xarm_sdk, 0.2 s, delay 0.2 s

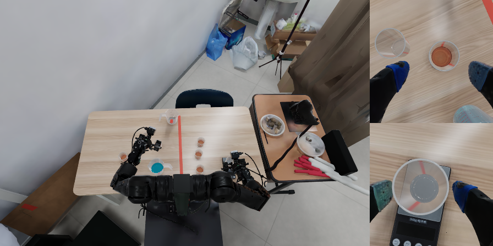R 246 -312 61, 63 11 -76, 18 -98 0, 68. L 366 166 124, 53 -23 -82, -41 -91 0, 70. Camera -171 5 1276, 50 -3 -87, -3 -100 2
right.set_servo_cartesian([245.8, -311.7, 60.6, 179.8, -40.1, 10.5])
right.set_gripper_position(624)
left.set_servo_cartesian([365.8, 166.1, 123.7, -179.8, -35.4, -24.0])
left.set_gripper_position(637)

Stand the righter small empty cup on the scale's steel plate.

right.set_servo_cartesian([216.9, -315.0, 90.9, 179.7, -40.1, 10.5])
right.set_gripper_position(639)
left.set_servo_cartesian([365.8, 166.0, 123.8, -179.8, -35.3, -24.0])
left.set_gripper_position(638)
